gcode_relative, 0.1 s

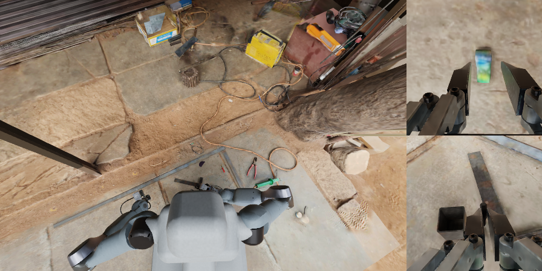R 249 19 84, 32 69 -64, 90 -43 -1, 7. L 189 408 48, 30 16 -94, 48 -88 0, 30. Camera 39 -10 1528, 41 -2 -91, -3 -100 1

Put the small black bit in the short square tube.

T1 G91 G1 X-0.5 Y0.0 Z-0.3 A0.0 B0.0 C0.0 S0.0
T2 G91 G1 X0.0 Y0.0 Z0.0 A0.0 B0.0 C0.0 S31.0
